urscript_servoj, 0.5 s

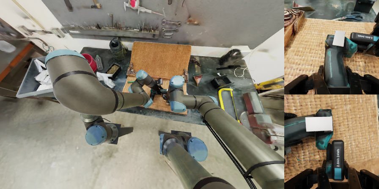R joints 92 -99 139 -127 -98 197, 318 -197 70, -4 -14 -99, -25 -96 14, 40. L joints 42 -63 122 -179 -114 -146, 419 -128 55, -1 -62 -78, -100 -1 2, 52. Camera 84 -10 765, 37 9 -92, 11 -99 -5
servoj([1.6031, -1.7258, 2.4180, -2.2204, -1.7045, 3.4428]) # right
rq_move(140) # right
servoj([0.7344, -1.1065, 2.1299, -3.1311, -1.9982, -2.5411]) # left
rq_move(105) # left

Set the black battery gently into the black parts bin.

servoj([1.4898, -1.9406, 2.4152, -2.0185, -1.7083, 3.3058]) # right
rq_move(255) # right
servoj([0.7344, -1.1036, 2.1302, -3.1345, -1.9985, -2.5411]) # left
rq_move(21) # left
